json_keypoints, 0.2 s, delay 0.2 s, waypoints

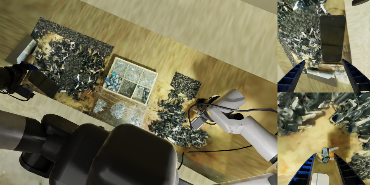R 334 -250 23, -1 0 -100, 35 94 -1, 44. L 142 541 112, 34 -7 -94, -92 20 -34, 89. Camera 137 -3 1020, 15 7 -99, 41 -91 0
{"right": {"points": [334.8, -249.5, 143.2, 322.6, -279.6, 23.4, 345.0, -219.9, 23.1]}, "left": {"points": [101.3, 549.7, 225.1, 92.0, 552.3, 93.7, 191.6, 530.4, 131.1]}}

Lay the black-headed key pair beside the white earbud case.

{"right": {"points": [335.5, -253.3, 227.5, 323.8, -283.0, 107.5, 345.3, -222.7, 107.5]}, "left": {"points": [101.2, 549.6, 224.5, 91.4, 551.5, 93.1, 191.5, 530.3, 130.5]}}
